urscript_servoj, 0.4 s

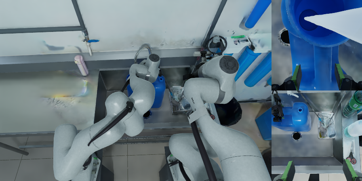R joints -2 -64 -7 -160 -3 124 -6, 345 -353 397, 47 1 -88, 2 -100 0, 88. L joints 102 -62 -128 -86 -45 129 -106, 590 -120 44, 18 10 -98, 98 -2 18, 66. Camera -184 -32 1149, 53 0 -85, -3 -100 -2
servoj([-0.0407, -1.1093, -0.1222, -2.7990, -0.0523, 2.1697, -0.1082]) # right
rq_move(0) # right
servoj([1.7773, -1.0854, -2.2325, -1.4970, -0.7778, 2.2601, -1.8562]) # left
rq_move(64) # left

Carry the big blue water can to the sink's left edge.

servoj([1.8355, -1.1841, -2.2627, -1.4107, -0.8237, 2.2882, -1.8226]) # left
rq_move(182) # left
